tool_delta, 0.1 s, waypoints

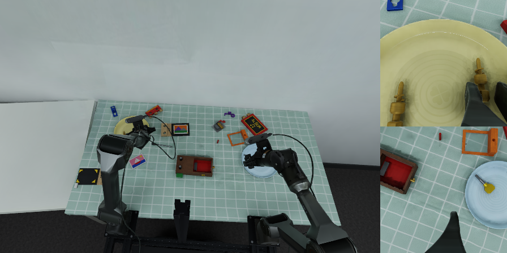R 279 816 364, -10 90 43, 95 -4 31, 58. L -233 1004 604, -20 71 67, 96 1 28, 25. Camera 1025, 2 85 53, 100 -3 0

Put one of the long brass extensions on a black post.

R500500500500500499501 L499500501499500500499
